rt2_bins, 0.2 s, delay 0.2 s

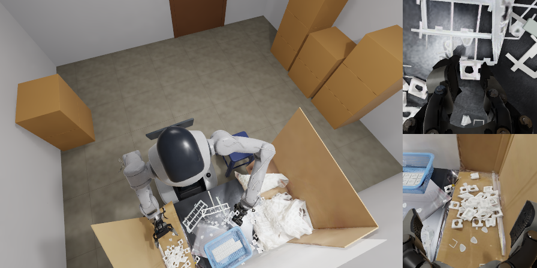R 347 -233 183, 94 17 -30, 18 -98 -2, 121. L 352 254 8, 18 -29 -94, -85 -52 -1, 27. Camera 377 -35 1479, -43 17 -89, 37 93 0

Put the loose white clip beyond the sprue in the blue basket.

0 128 128 128 128 128 128 0 127 126 128 129 128 128 255
